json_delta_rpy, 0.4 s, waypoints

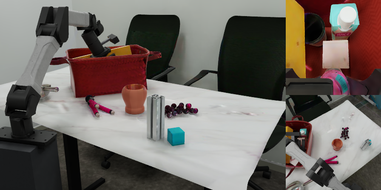R 512 -47 74, 26 -38 -89, -82 -57 0, 69. Camera -736 -593 432, 91 26 -32, 27 -96 -1

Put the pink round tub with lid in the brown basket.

{"arm": {"position": {"x": -2.8, "y": -2.6, "z": -5.4}, "rotation": {"roll": 0.7, "pitch": 0.6, "yaw": -0.3}, "grip": 0.39}}
